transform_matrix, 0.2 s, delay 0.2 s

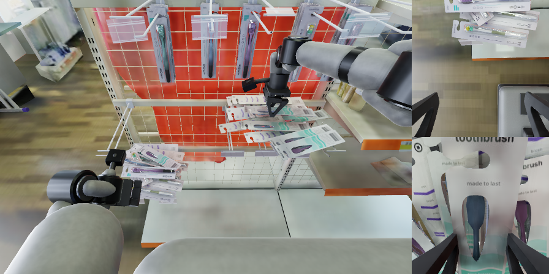R 614 -162 860, -13 1 -99, 99 -8 -13, 46. L 360 309 755, 44 8 -89, 0 -100 -9, 89. Base. Camera 64 59 1296, 70 0 -72, 0 -100 0
right matrix: 0.081 0.989 -0.126 0.614 0.997 -0.081 0.005 -0.162 -0.005 -0.126 -0.992 0.860; gripper: 0.046
left matrix: 0.897 -0.001 0.441 0.360 -0.041 -0.996 0.081 0.309 0.439 -0.091 -0.894 0.755; gripper: 0.089
base: 0.000 0.000 0.000

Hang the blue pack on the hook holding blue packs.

right matrix: 0.083 0.989 -0.125 0.614 0.997 -0.083 0.005 -0.162 -0.005 -0.125 -0.992 0.860; gripper: 0.044
left matrix: 0.897 -0.001 0.442 0.360 -0.041 -0.996 0.081 0.309 0.440 -0.091 -0.893 0.755
base: -0.019 -0.002 0.000
